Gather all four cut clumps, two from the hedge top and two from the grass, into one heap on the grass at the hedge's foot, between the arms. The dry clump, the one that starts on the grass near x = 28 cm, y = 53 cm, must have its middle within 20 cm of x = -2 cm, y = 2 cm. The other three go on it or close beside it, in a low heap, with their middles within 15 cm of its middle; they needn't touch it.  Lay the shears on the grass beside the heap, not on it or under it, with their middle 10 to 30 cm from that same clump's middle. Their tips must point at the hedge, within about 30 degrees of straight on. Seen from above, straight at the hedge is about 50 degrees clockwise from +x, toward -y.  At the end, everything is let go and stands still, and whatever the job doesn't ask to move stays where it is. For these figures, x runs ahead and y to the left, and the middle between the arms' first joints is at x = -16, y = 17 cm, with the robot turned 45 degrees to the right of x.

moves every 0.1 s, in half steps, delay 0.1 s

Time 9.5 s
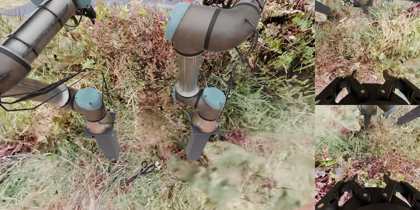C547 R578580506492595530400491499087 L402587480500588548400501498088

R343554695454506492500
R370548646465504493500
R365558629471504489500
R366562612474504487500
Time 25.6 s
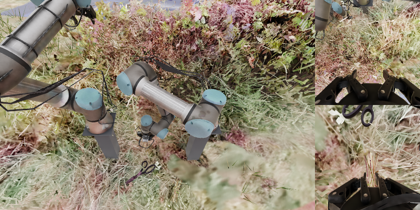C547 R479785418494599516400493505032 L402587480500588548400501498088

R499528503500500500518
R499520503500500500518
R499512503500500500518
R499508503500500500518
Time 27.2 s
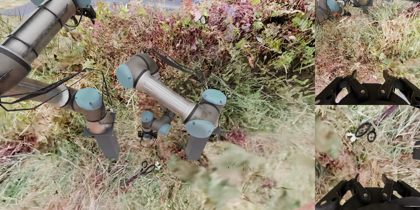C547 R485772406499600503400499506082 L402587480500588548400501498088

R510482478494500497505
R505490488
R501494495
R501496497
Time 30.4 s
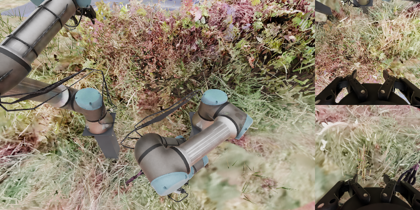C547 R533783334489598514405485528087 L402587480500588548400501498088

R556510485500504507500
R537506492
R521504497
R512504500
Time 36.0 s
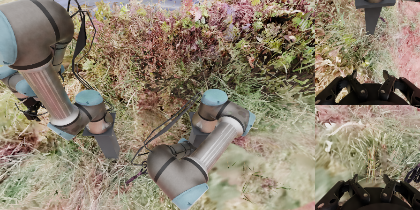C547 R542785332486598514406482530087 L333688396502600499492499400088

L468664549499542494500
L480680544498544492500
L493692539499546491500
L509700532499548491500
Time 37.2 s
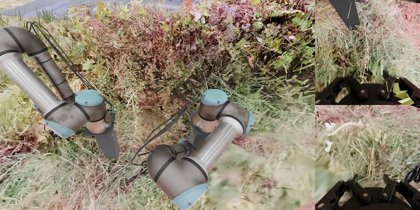C547 R542785332486598514406482530087 L339753403511599494441502420088

L568600469501528495500
L556578474501522495500
L542556480501516497500
L527534486501510497500
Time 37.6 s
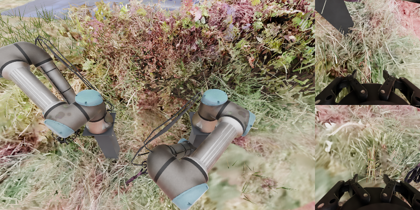C547 R542785332486598514406482530087 L348765399513599493432504427088

L515520494499506498500
L508510498
L503506501
hold
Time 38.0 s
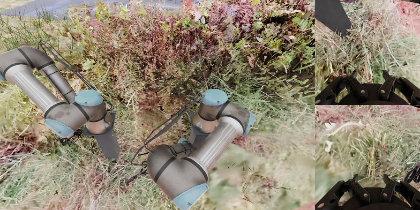C547 R542785332486598514406482530087 L350769398514599492429504429088

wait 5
L501504506503500505500
L503510512506500510500
L502518515507500512494
L505526516507500512494
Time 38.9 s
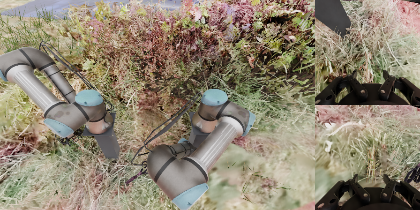C547 R542785332486598514406482530087 L350770399512599493429504430088

L504530511506500510485
L504534507504500507486
L503532505503500505485
L503530501501500502489
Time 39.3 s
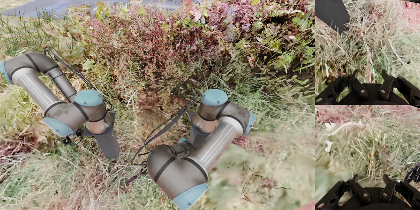C547 R542785332486598514406482530087 L351773400508600495429502430080

L503526501501500502493
L502522499
L500518500
L500516500
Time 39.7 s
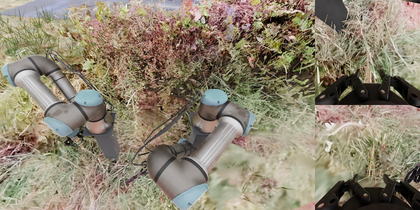C547 R542785332486598514406482530087 L351777400507600496429502430070

L500512500500500500460
L500508500500500500460
L500506500500500500460
L500504500
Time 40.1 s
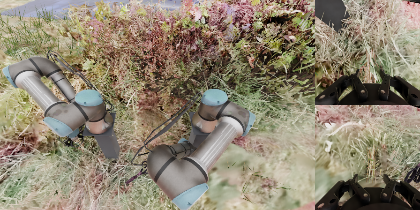C547 R542785332486598514406482530087 L351778400507600496429502430063

L500502500500500500460
L500502500500500500460
L500500500502500499465
L500500500500500500466
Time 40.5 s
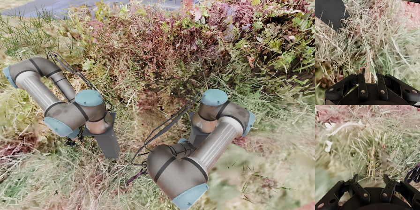C547 R542785332486598514406482530087 L351778400507600496429502430035

L498476501498500497466
L497452502493500492490
L489408504493506492490
L480374505493510492490
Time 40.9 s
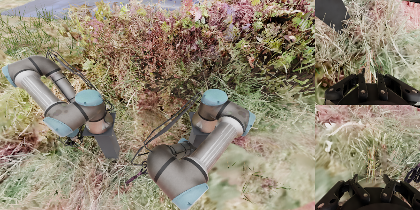C547 R542785332486598514406482530087 L351776400508600495429502430035

L469346507499518498490
L462328506503524501490
L468362505504520502490
L468358505506524506490
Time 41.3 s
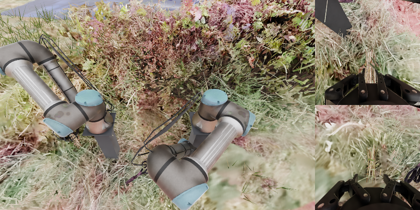C547 R542785332486598514406482530087 L347760401510599493424503435035

L466352506507526508490
L466334506509530507490
L467320508509532507490
L477358504506526506490
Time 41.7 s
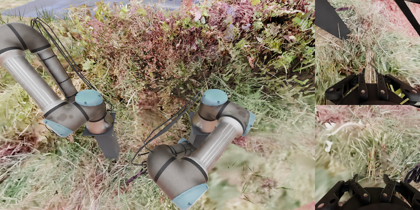C547 R542785332486598514406482530087 L343742402507600495418503443035

L482354506506528506490
L487350505506528506490
L492332507506532506490
L496318509505534504490
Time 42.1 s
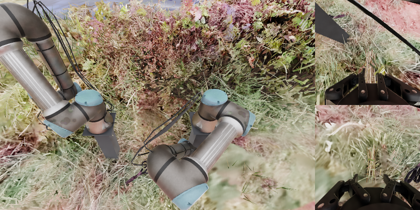C547 R542785332486598514406482530087 L340723404504600497412502453034

L501358506504528502490
L505354509504528502490
L509348511504530502490
L516334523502524503490
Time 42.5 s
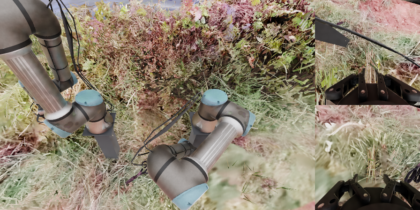C547 R542785332486598514406482530087 L340704404503600498406502465034

L523322535503518505490
L520362530502512503490
L530366547502498503490
L538370561502486503490
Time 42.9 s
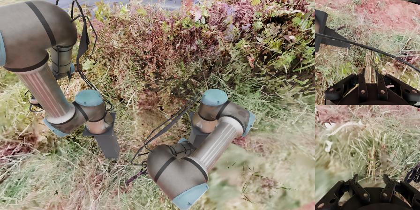C547 R542785332486598514406482530087 L342683408501600499404501473034

L550372584501470502490
L560374602501456502490
L566382612501446502490
L569390617500440500490
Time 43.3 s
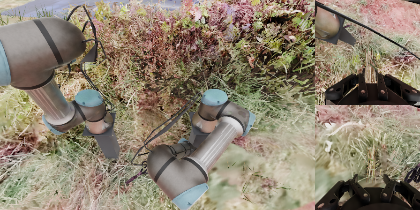C547 R542785332486598514406482530087 L347670417500600500407500463034

L568398615500438500490
L567404614500438500490
L559418600500444500490
L552430588500452500490
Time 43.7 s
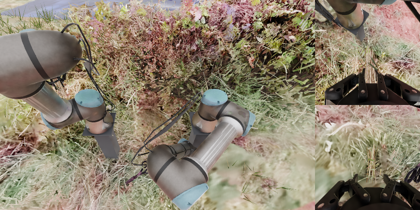C547 R542785332486598514406482530087 L355658431500600500419500441034

L537450562500466500490
L523468540501478502490
L512482521501488502490
L506490510
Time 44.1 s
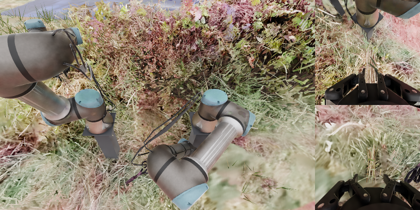C547 R542785332486598514406482530087 L360651440500600500430500429034

L503494505
L501496502
hold
hold
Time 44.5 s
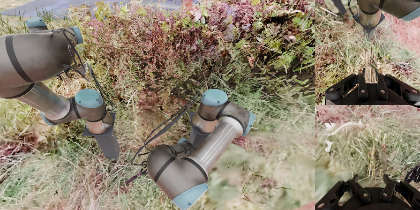C547 R542785332486598514406482530087 L361650441500600500431500427034

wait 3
L504502502
L512502512499504498490
L527502526499506498490
L546502543499510498490
L569502557500516500490
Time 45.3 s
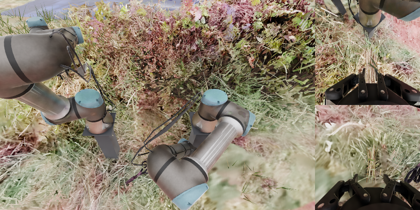C547 R542785332486598514406482530087 L362650443500600500430500429034

L591502572500520500490
L615502581500524500490
L638502584500528500490
L659504585500532500490
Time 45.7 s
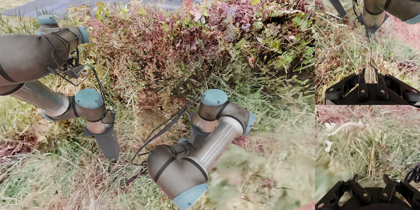C547 R542785332486598514406482530087 L372650450500600500425500434034

L681504579500534500490
L701504569500538500490
L718504555500540500490
L731504538500540500490
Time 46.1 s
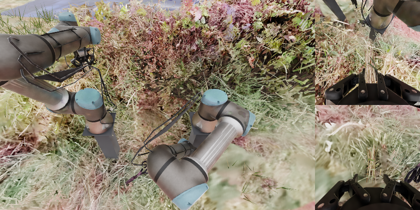C547 R542785332486598514406482530087 L393650460500600500416500445034

L740504517500542500490
L745504495500542500490
L745504471500544500490
L741506448500544500490
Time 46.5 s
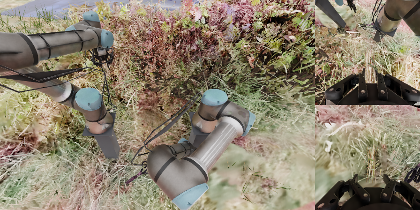C547 R542785332486598514406482530087 L421651464500600500408500461034

L732506426498544501490
L718506406498542501490
L703504392498540501490
L683504381500538500490
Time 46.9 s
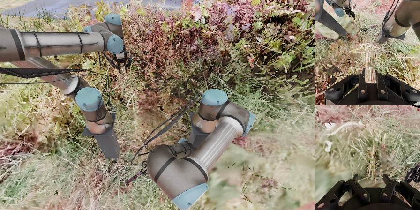C547 R542785332486598514406482530087 L450651457500600500402500478034

L662504374500536500490
L638504372500534500490
L618504377500530500490
L597504385500526500490
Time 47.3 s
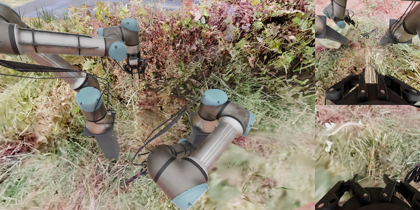C547 R542785332486598514406482530087 L470651442500600500400500494034

L577504399500522500490
L558504417500518500490
L539504440500512500490
L523502461500508500490
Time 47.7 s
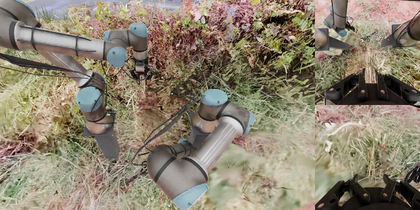C547 R542785332486598514406482530087 L481651430500600500400500503034

L513502478
L507502489
L503502494
hold
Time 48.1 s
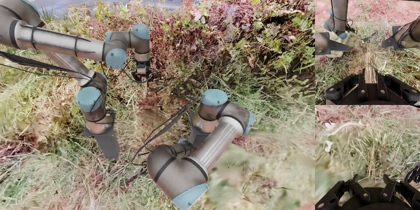C547 R542785332486598514406482530087 L483651427500600500400500506034

hold
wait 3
L503504501
L513510502
L529520502498500501490
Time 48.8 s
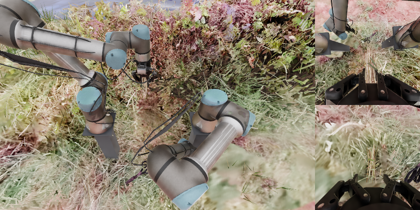C547 R542785332486598514406482530087 L483652426500600500400500506034

L549536501
L570552501496500500490
L589570501494500501490
L605590501493500500490
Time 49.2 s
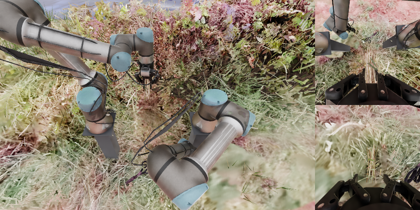C547 R542785332486598514406482530087 L488656426500600500400500506034

L615612502493500500490
L621636501491500501490
L621660501491500501490
L617684498491500501490
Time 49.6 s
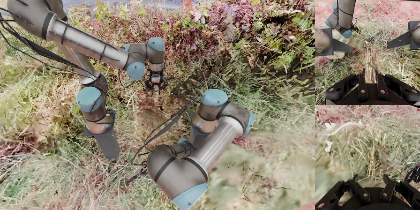C547 R542785332486598514406482530087 L503671426499600496400500506034

L607704497491500501490
L592724494489500502490
L574738491489500502490
L552750490488500500490
